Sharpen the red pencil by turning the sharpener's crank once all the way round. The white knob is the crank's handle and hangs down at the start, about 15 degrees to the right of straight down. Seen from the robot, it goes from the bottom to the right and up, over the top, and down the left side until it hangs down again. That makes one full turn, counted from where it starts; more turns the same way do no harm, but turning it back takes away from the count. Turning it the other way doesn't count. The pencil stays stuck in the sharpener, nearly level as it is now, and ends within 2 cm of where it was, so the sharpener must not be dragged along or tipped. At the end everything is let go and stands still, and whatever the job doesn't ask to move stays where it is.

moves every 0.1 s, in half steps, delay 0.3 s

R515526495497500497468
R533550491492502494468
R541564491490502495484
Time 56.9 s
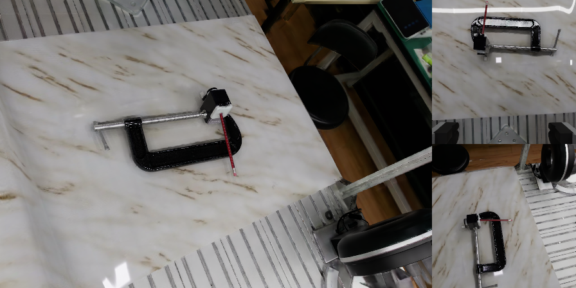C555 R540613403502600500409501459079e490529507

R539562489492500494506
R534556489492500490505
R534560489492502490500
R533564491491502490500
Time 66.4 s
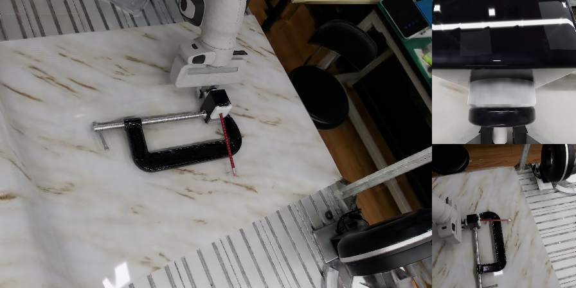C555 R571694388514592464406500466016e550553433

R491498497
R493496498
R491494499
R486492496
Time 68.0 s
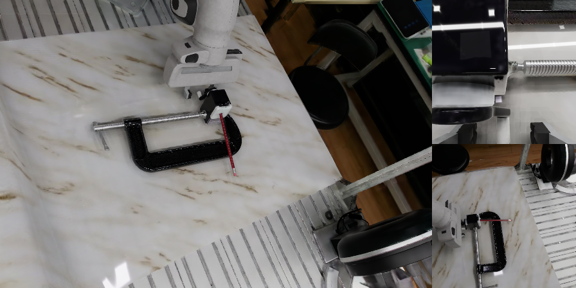C555 R567692386514592464406501465047e547551433

R497420537
R499428536
R498460520
R498488507
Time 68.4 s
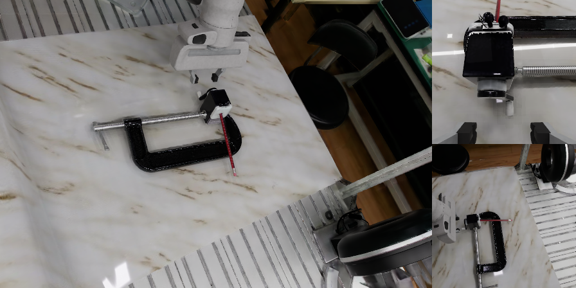C555 R567677393514592463406501465047e541540444

R494506496
R497502497
hold
hold
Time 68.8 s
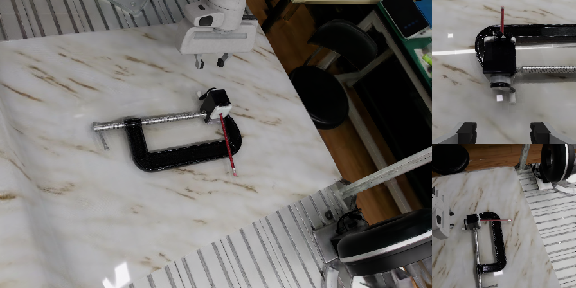C555 R567672395514592464406501466047e537534452

hold
hold
hold
hold
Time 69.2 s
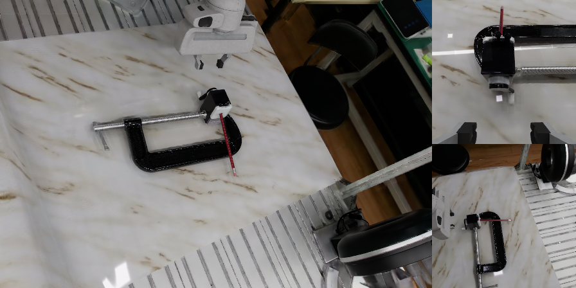C555 R567672395514592464406500465047e537534452

hold
hold
hold
hold
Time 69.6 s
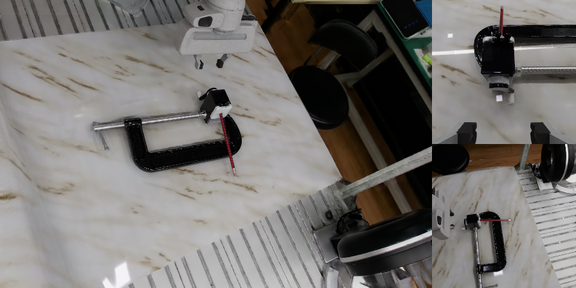C555 R567671395514592464406500465047e537534452

hold
hold
hold
hold
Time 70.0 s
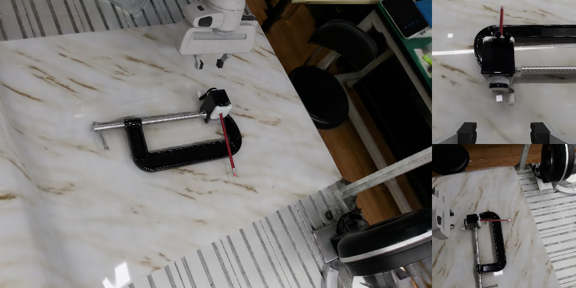C555 R567671395514592464406500465047e537534452

hold
hold
hold
hold
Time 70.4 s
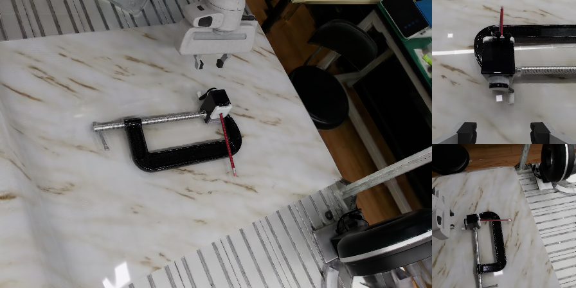C555 R567671395514592464406500465047e537534452

done
